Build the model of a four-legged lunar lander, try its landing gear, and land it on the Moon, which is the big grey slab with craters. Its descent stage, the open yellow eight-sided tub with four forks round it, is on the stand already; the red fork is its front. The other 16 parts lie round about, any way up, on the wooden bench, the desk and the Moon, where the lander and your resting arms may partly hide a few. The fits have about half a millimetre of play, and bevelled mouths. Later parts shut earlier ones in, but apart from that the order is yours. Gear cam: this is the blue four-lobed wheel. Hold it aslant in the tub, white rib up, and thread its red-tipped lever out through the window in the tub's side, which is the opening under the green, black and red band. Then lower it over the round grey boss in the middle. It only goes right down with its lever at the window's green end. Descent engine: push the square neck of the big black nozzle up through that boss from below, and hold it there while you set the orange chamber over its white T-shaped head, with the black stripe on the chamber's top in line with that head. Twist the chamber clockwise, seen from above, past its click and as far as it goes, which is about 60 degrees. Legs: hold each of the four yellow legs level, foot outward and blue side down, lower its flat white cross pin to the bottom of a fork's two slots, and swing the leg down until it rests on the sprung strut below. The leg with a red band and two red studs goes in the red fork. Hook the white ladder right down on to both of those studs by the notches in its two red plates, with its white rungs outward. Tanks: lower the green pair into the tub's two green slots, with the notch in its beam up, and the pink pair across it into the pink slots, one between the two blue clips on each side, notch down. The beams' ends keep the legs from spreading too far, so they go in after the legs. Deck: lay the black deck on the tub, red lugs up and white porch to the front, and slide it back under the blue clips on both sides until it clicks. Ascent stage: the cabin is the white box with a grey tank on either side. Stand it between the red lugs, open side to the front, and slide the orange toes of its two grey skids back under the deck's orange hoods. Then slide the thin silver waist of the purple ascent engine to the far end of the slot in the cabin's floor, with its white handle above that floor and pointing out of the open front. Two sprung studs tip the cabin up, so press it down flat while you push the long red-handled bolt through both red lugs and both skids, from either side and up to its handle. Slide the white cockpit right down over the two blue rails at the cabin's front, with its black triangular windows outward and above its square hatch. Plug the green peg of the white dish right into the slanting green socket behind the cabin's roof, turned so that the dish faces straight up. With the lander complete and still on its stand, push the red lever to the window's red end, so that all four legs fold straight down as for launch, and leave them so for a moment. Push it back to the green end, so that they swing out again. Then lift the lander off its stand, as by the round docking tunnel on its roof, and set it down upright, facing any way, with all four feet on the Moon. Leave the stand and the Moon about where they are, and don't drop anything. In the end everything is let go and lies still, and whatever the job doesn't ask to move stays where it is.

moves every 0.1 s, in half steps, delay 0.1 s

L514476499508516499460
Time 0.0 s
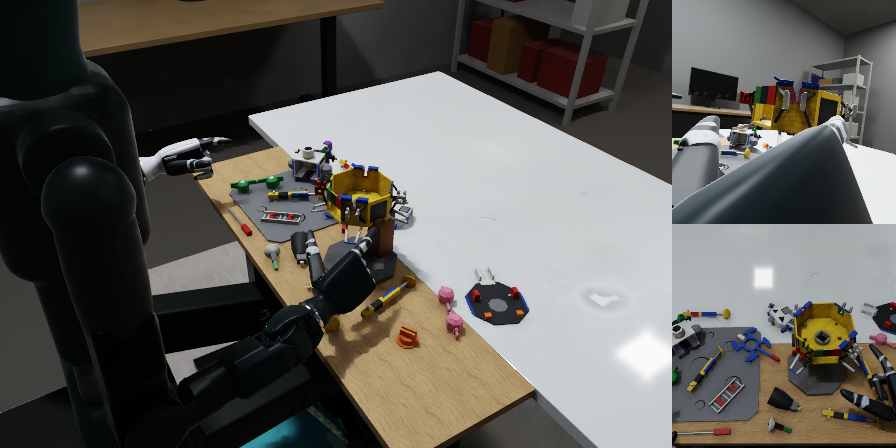C536 R506647448508465593599488488096e436664363 L439645517595479477524503597096e344653466

L528452498514530497460
L536436499520536497460
L536434497522538500469
L533438492522538502486
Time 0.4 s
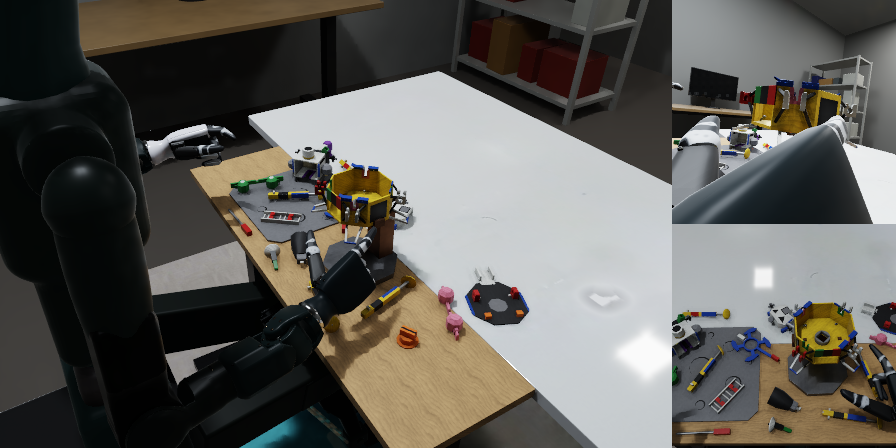C536 R506647448508465593599488488096e436664363 L444636517589481458542494591034e344651480

L533442492524536502500e531480601
L529448490524534504500e535478593
L529446490524534504500
L525452488526532506500
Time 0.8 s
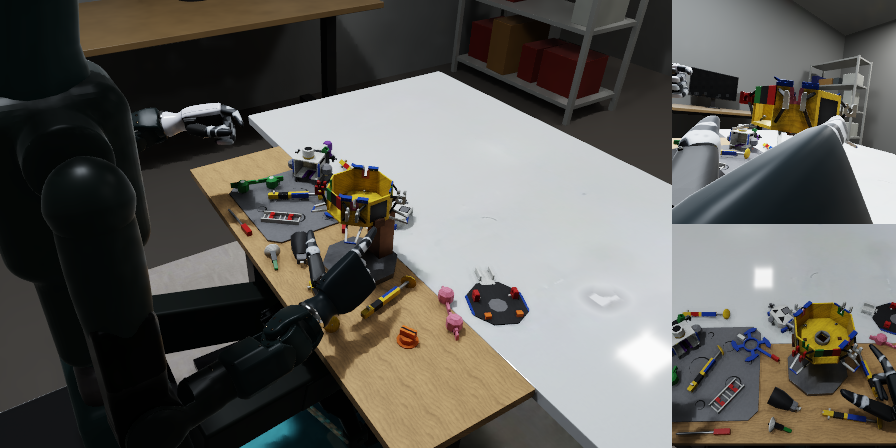C536 R506647448508465593599488488096e436664363 L450626514575491435564483575025e349647499

L525458488527532510500
L523466488527532512500
L523470492527530514500e550456578
L525482494529526516500e553456568
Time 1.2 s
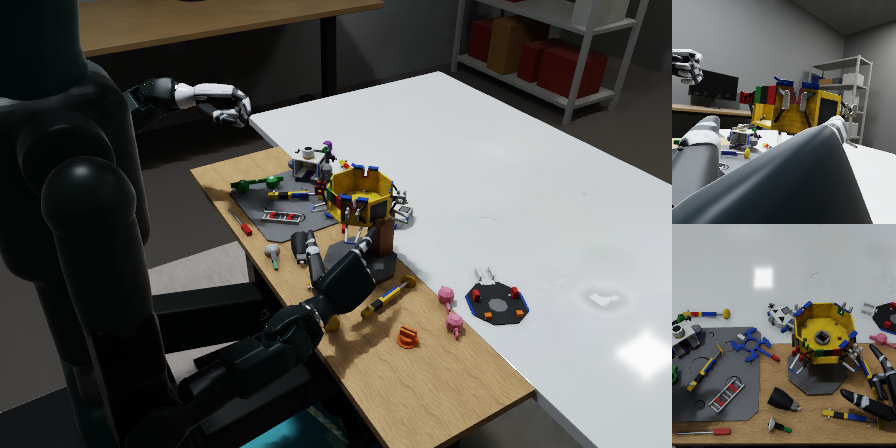C536 R506647448508465593599488488096e436664363 L454620511559510420580478556025e356639516

L526486496529522516500
L528500502531520520500
L532510506530518522500
L535522511530514524500
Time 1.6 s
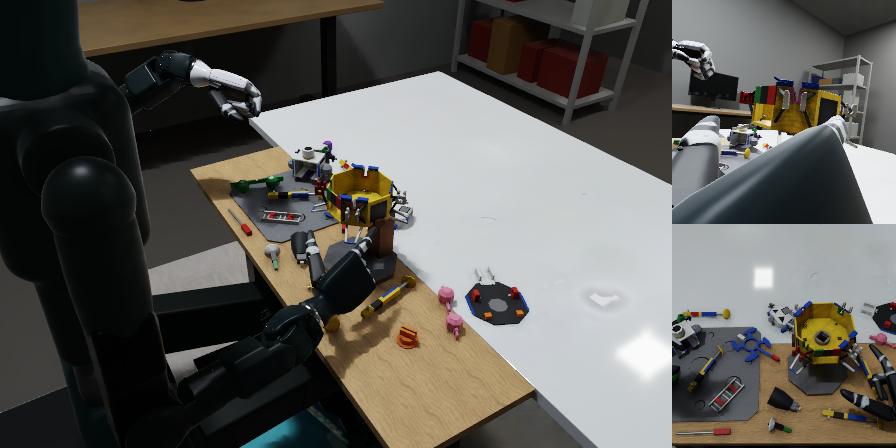C536 R506647448508465593599488488096e436664363 L459621511540536416591482536025e368629529

L539530513530510524500
L541542513530508524500
L541548513530506524500
L528530506519504515500e533466520
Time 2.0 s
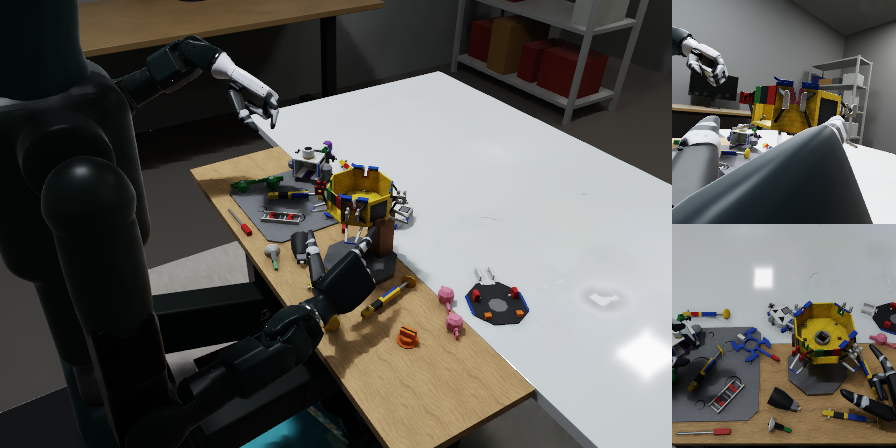C536 R506647448508465593599488488096e436664363 L465629514529557423595491529025e377622535

L528530504517502513500e529470518
L531550512523502518500
L529542508519502513500
L532542502519504513500
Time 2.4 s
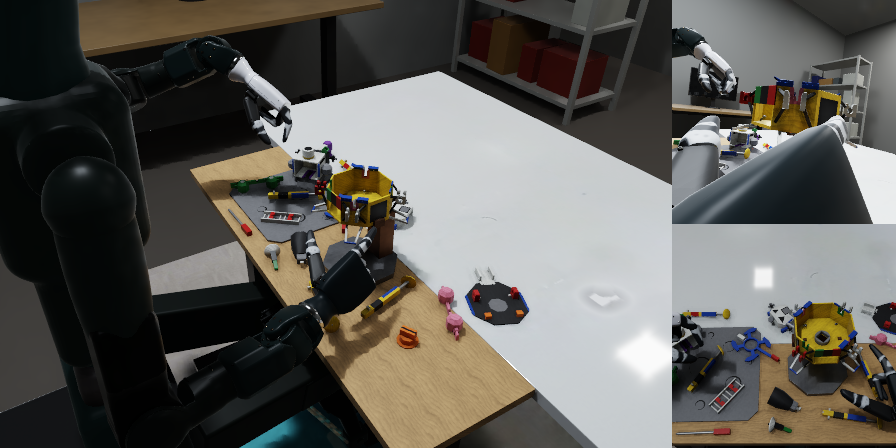C536 R506647448508465593599488488096e436664363 L470638517521571433596498528025e384617538

L534556503525504516500e548482504
L530546498521504514500e540482505
L532544502523504512500
L538552507529506510500
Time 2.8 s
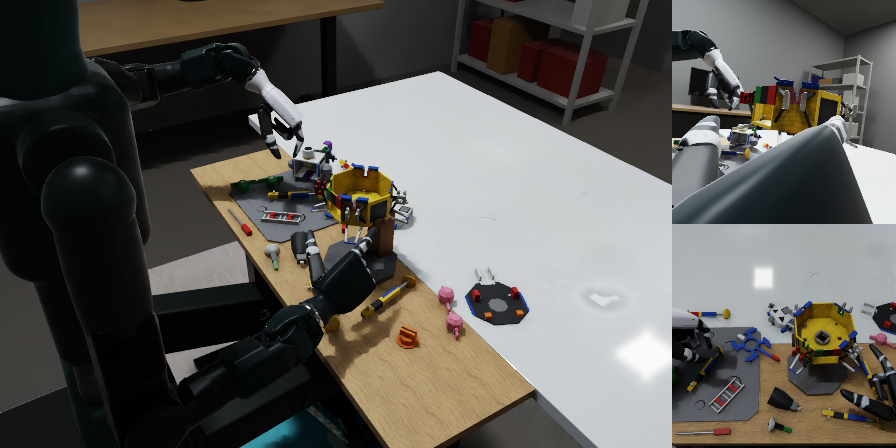C536 R506647448508465593599488488096e436664363 L475648519511583445596505526025e392614538

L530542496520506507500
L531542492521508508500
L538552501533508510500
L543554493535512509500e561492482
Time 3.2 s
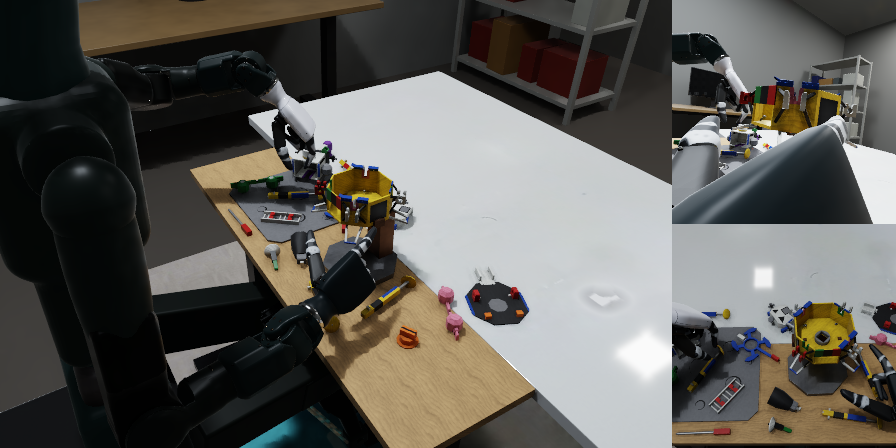C536 R506647448508465593599488488096e436664363 L481658522504593463597506525025e401614536

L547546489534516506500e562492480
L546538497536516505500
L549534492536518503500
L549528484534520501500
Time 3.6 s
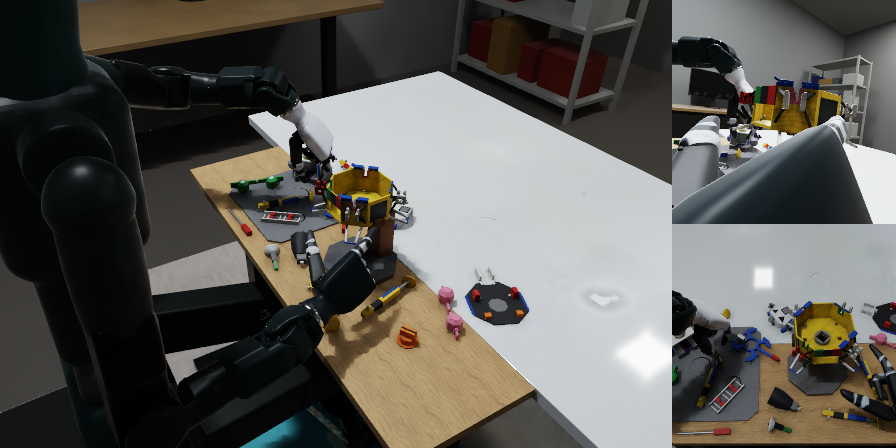C536 R506647448508465593599488488096e436664363 L490668524496600492598506517025e413614532

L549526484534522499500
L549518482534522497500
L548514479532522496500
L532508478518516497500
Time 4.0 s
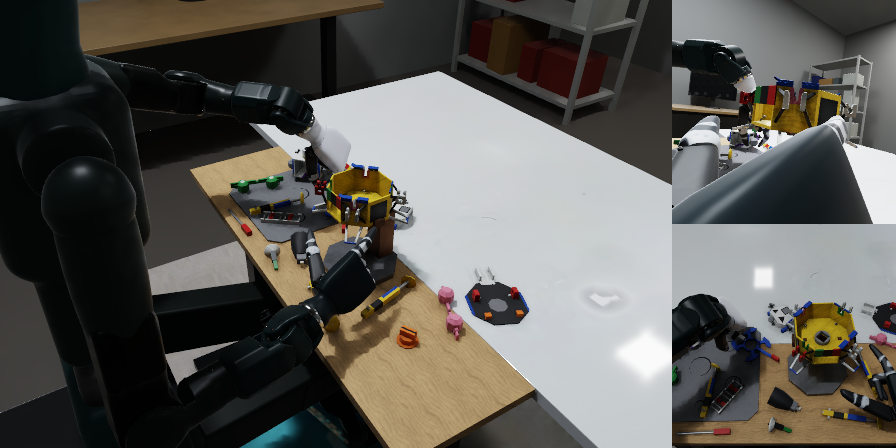C536 R506647448508465593599488488096e436664363 L498671524497599516600502507025e421614527

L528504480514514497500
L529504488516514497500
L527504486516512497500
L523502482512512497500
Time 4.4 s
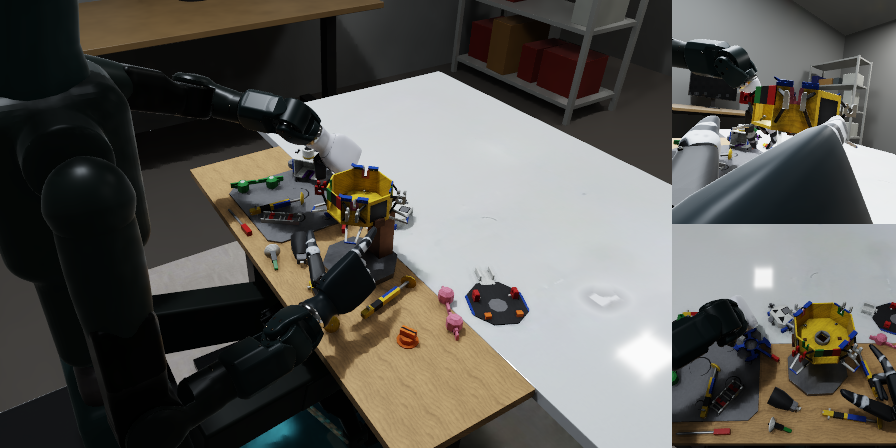C536 R506647448508465593599488488096e436664363 L503672523500596528600501498025e426614524

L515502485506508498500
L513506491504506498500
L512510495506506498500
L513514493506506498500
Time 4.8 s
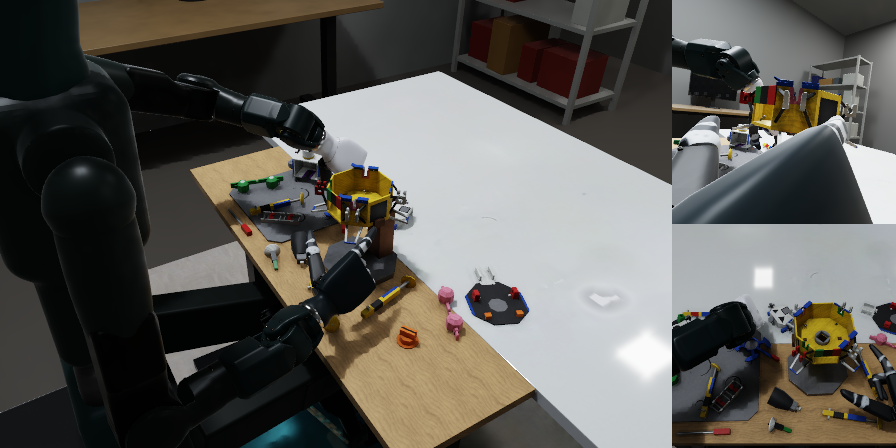C536 R506647448508465593599488488096e436664363 L506672522502594534600500494025e428614522

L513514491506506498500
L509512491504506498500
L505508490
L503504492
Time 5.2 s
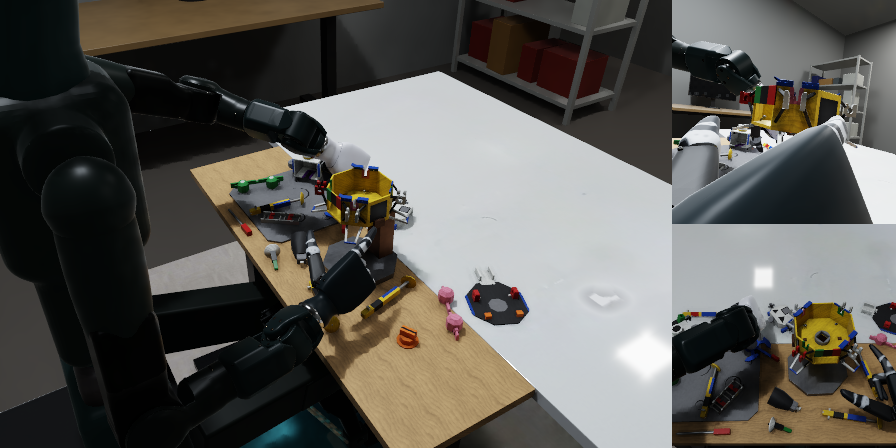C536 R506647448508465593599488488096e436664363 L507674522504593537600499492025e429615520

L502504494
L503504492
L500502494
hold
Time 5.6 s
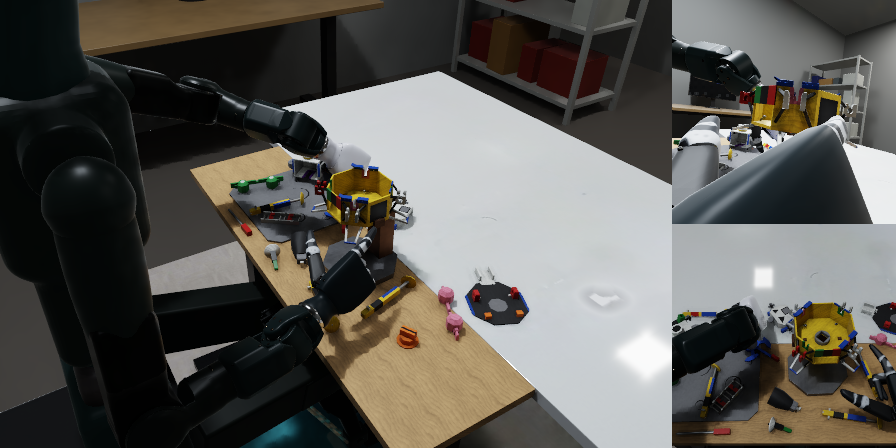C536 R506647448508465593599488488096e436664363 L508674522504593537600499491025e429615520

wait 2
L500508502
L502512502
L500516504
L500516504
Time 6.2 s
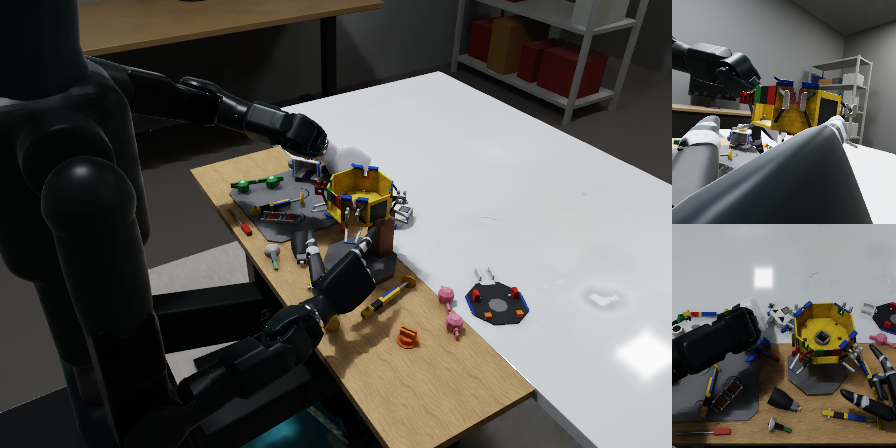C536 R506647448508465593599488488096e436664363 L508675522505593537600499490025e429615520

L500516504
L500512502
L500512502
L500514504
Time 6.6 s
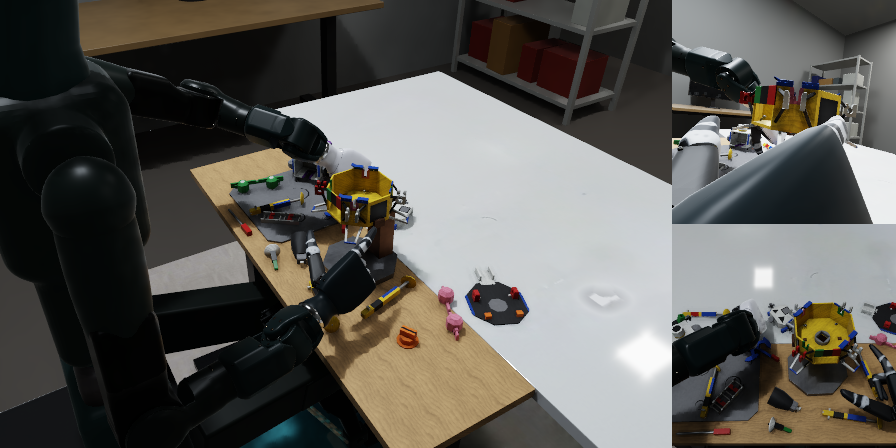C536 R506647448508465593599488488096e436664363 L508678523505593537600499491025e429616519

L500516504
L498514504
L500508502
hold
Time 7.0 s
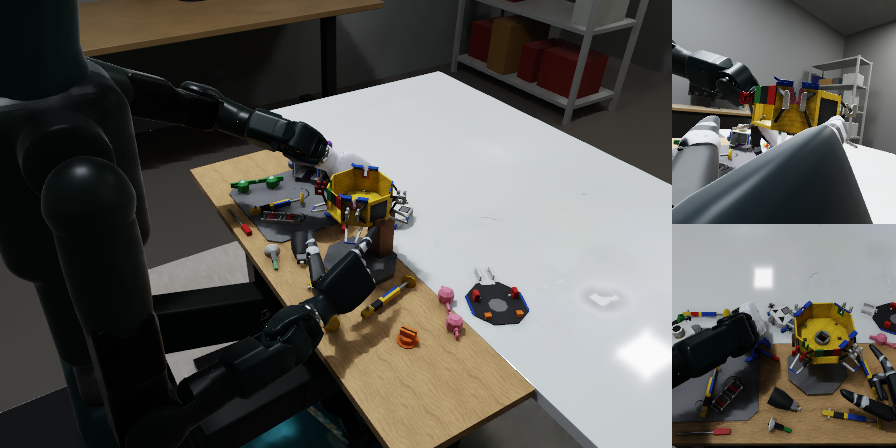C536 R506647448508465593599488488096e436664363 L508680523505593537600499491025e429617519

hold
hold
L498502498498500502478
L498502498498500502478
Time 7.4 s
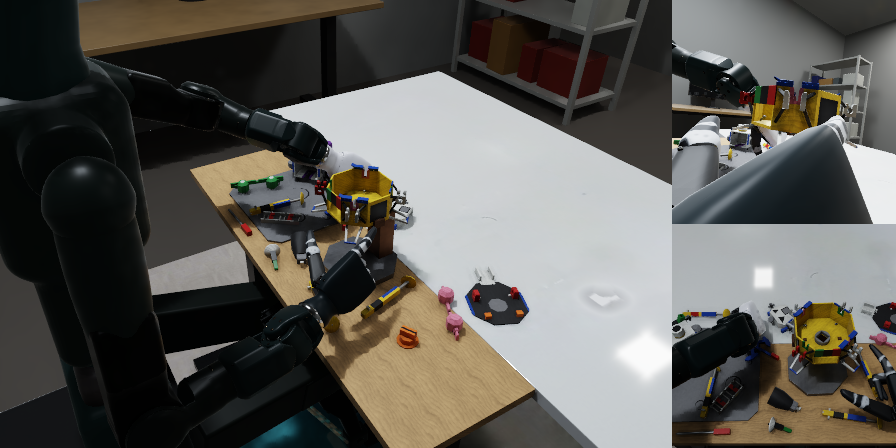C536 R506647448508465593599488488096e436664363 L508680524505593537600499490017e429617518

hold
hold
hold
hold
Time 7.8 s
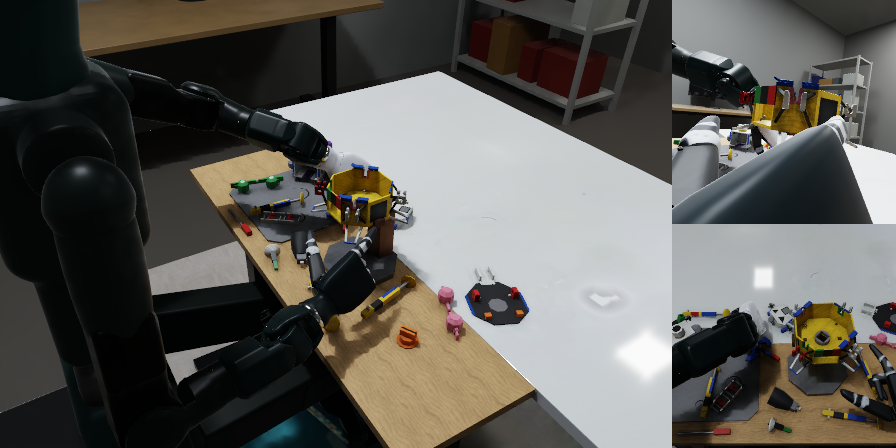C536 R506647448508465593599488488096e436664363 L508681524504593537600499490009e429617518

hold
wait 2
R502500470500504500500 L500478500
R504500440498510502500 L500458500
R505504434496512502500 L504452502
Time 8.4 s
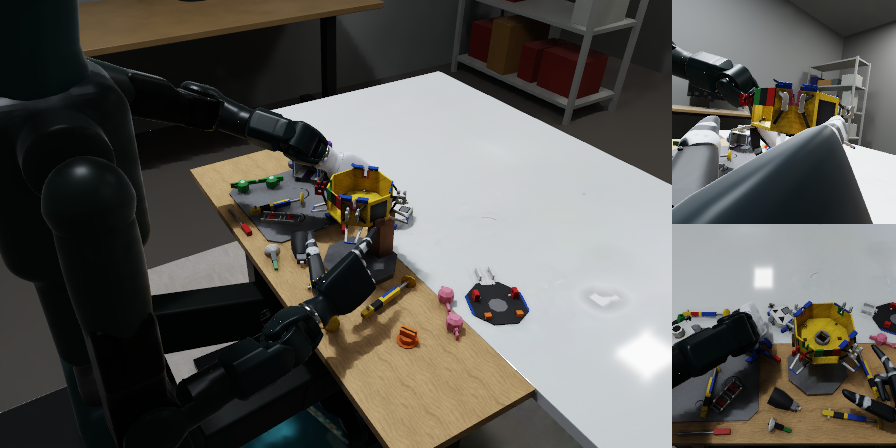C536 R507646443510464593598488485096e435663361 L508679522503593536599501490009e429616519

R501508434496510504500 L501436512502502494498
R499506434496510504500e482484439 L495426510503504492498
R499506430494510504500e481482434 L493418512503506490498
R497508454494506504500 L497444512502504494498
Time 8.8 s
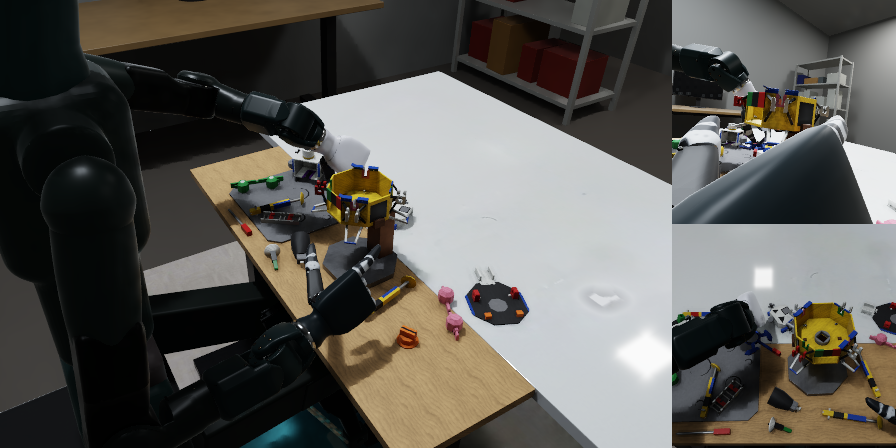C536 R507646433516465592597490479096e431662353 L507668522507593536599497487009e428612523

R497508454496506504500 L495444508504504494498
R494504445496508506500 L490434501507508492498
R493504433493510508500 L490420499505510490498
R492506451496506506500e481480455 L494438504505506492498
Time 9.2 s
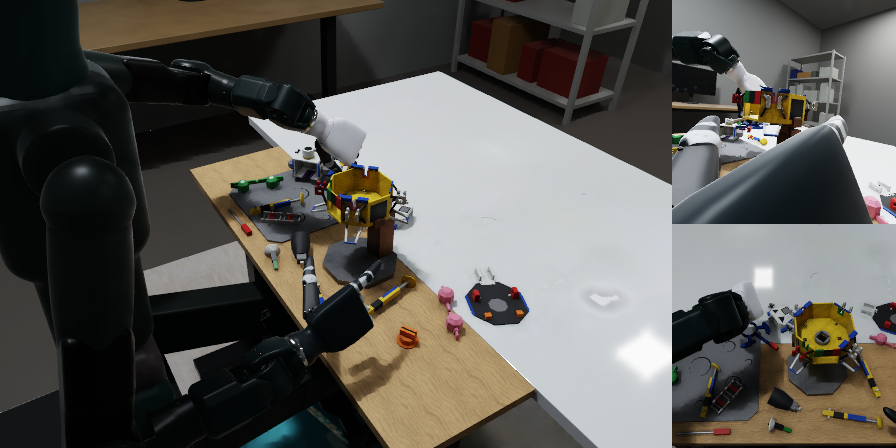C536 R507646423522468592596492475096e427659346 L506657521512592537598494482009e425607528

R494508477e496486470 L496438500507508492498
R499504492 L493432489507512490498
L493420487509514489498
L496440494507508492498e495454518
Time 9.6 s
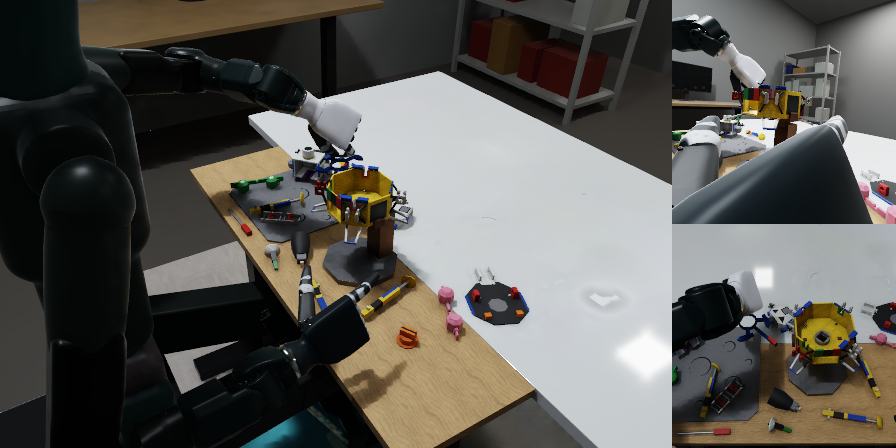C536 R506647419524470593596493473096e425657341 L504645519520590539596490474009e423602532

L499442488509510493498e501450514
L499432482513514491498
L502422472511518491498
L501444482509512493498
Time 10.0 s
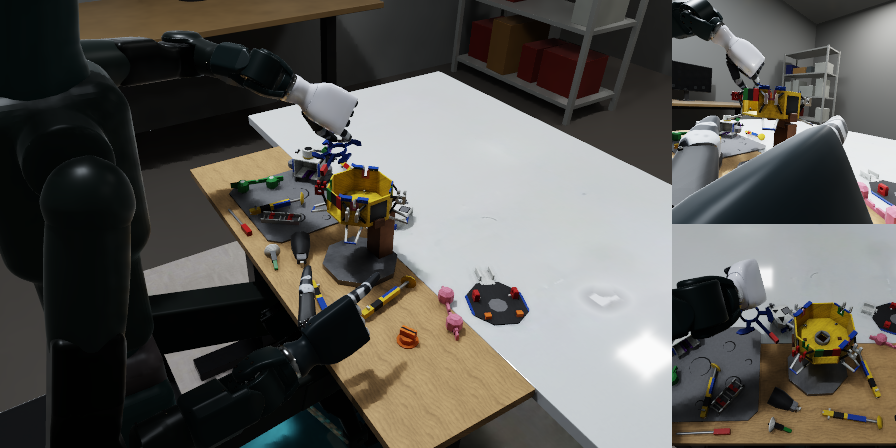C536 R506647419524470592596493473096e425657341 L504634514527587541593488465009e423594534

L507444480511512491498
Re507496488 L508440471513516491498e512448501
Re507496486 L513432461515520489498e514438499
L510446475511514491498
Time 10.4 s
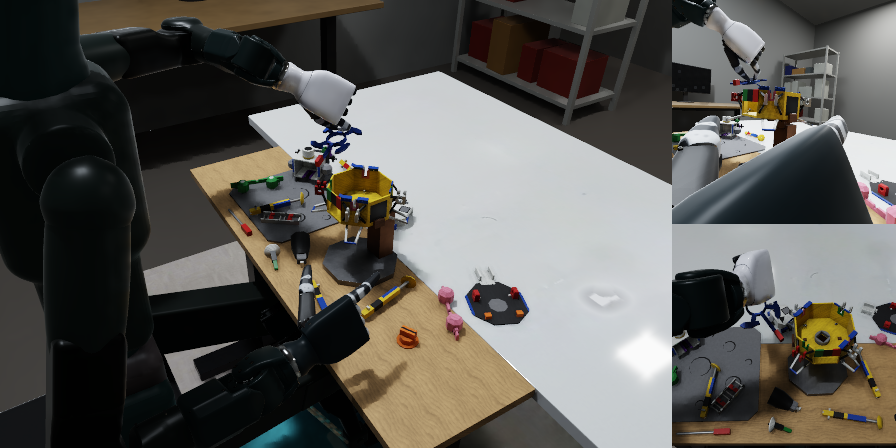C536 R506647419524470592596493473096e426657340 L505623508536582544587487453009e425586534

L516450471511514491498
L519452459515518493498
L524446450517522491498
L532448442517524489498e532448476
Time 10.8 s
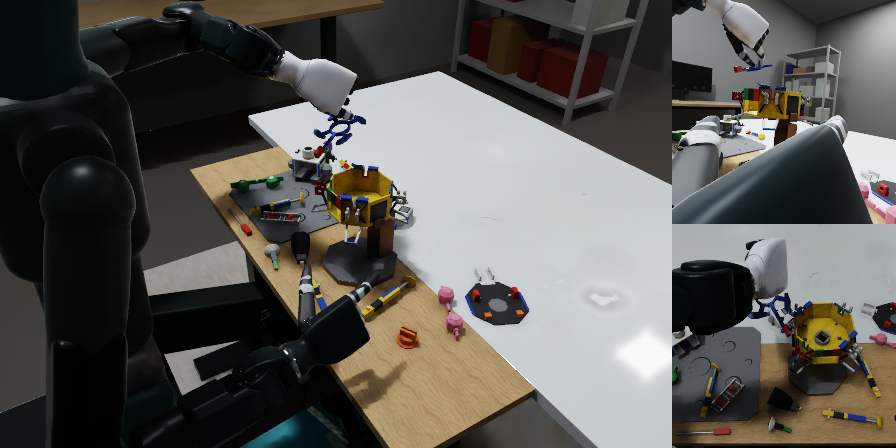C536 R506647419524470593596493473096e426656340 L507615503543578546582487444009e427580533

L536454441519524489498e534446472
L536456447519522489498
L540468443519522489498
Re507496488 L544482441521522490498
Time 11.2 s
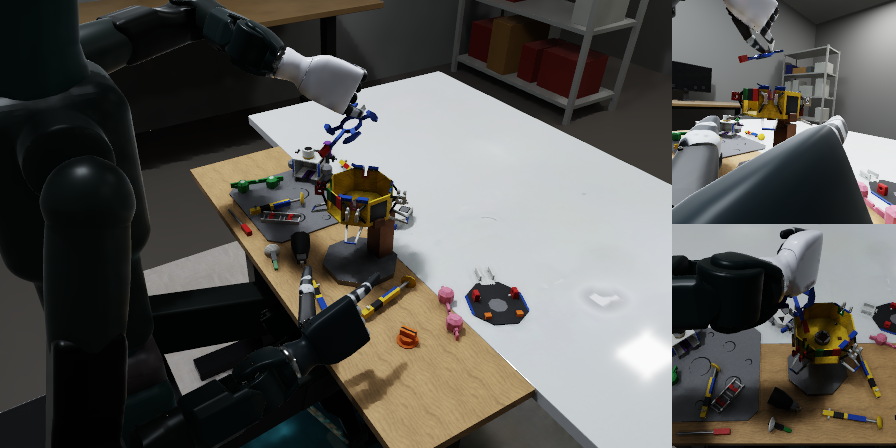C536 R506647419524470592596493473096e427656339 L513608492555569547571491431009e434572528

Re509496489 L538492447517520491498e533472464
L531512456515518493498e526480470
L530522470517516493498
L524530474512514497498
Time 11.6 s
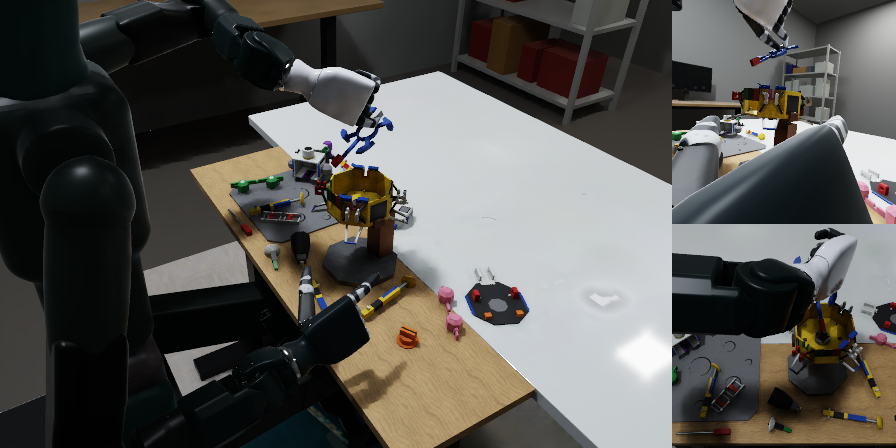C536 R506647419524470593596493473096e427656338 L521608482565560547561496421009e439569522

L518530477508510499498
L513524483506508496498e513496485
L509520489504506498498e509492489
L504514496
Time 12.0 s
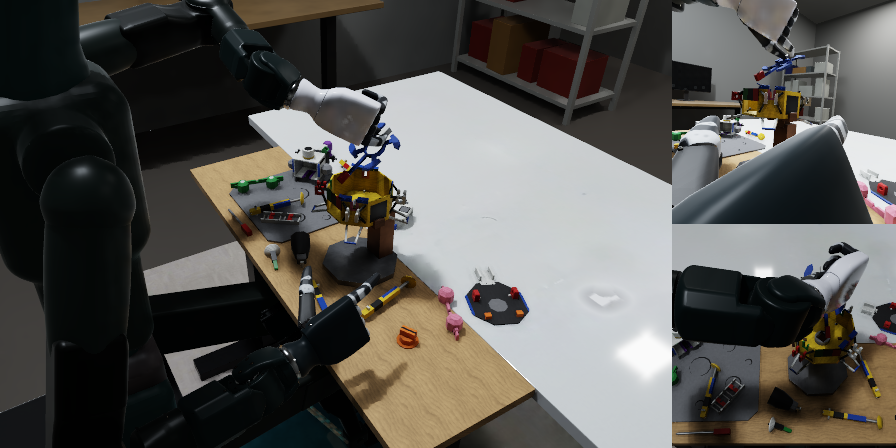C536 R506647419524470592596493473096e427656338 L524616479568558546555501417009e442571519

L506508498
Re507496490 L504512498
Re509496489 L502514496500502498498
L502514496
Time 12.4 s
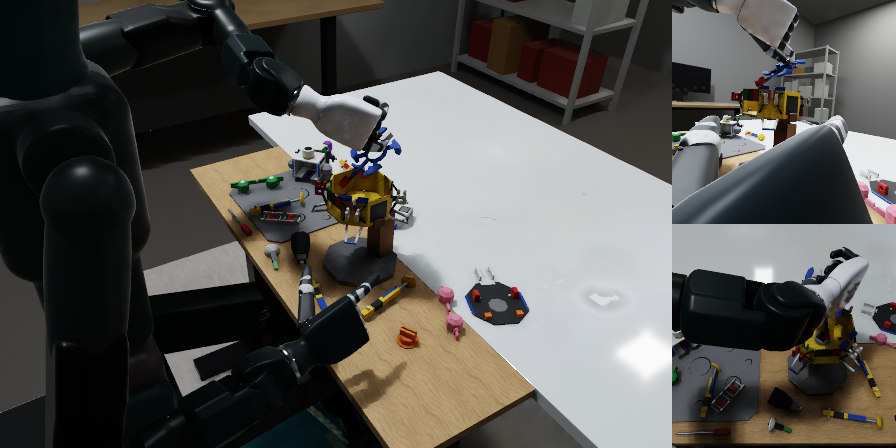C536 R506647419524470592596493473096e428655338 L524617478569557546555501416009e443572518

L502510498
L500504498
Le502492498
Le502490496
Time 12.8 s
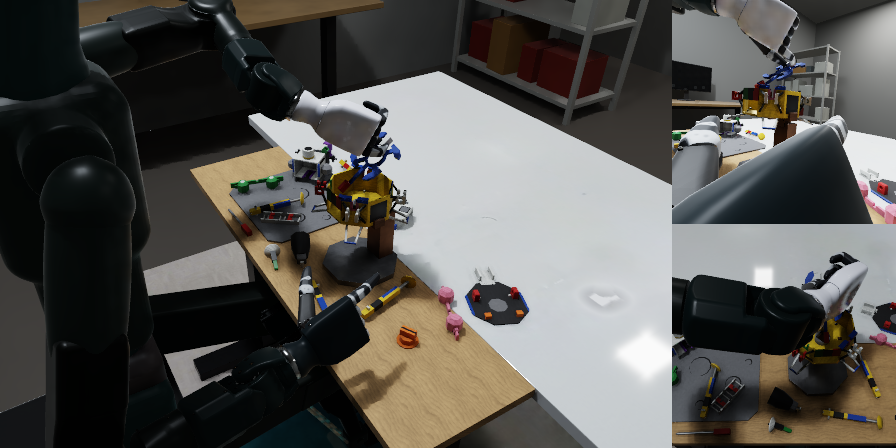C536 R506647418524471593596493473096e428655337 L524619478569557546555501416009e443573518

L502496498
L502496496
L502498498
hold
